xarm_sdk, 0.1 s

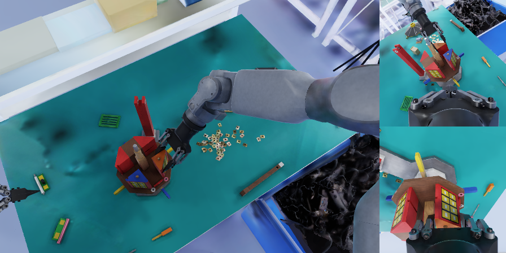R 431 69 148, -36 60 -72, -88 -48 4, 47. L 346 339 303, 27 -66 -70, -95 -5 -32, 0. Camera 167 11 906, 45 -5 -89, -12 -99 0
right.set_servo_cartesian([431.4, 69.4, 148.2, 176.7, 44.2, -63.7])
right.set_gripper_position(442)
left.set_servo_cartesian([345.6, 339.1, 302.7, -155.3, -39.7, -103.6])
left.set_gripper_position(0)

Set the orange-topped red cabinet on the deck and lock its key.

right.set_servo_cartesian([433.9, 69.4, 148.3, 176.7, 44.3, -55.9])
right.set_gripper_position(26)
left.set_servo_cartesian([345.7, 339.1, 302.7, -155.3, -39.8, -103.6])
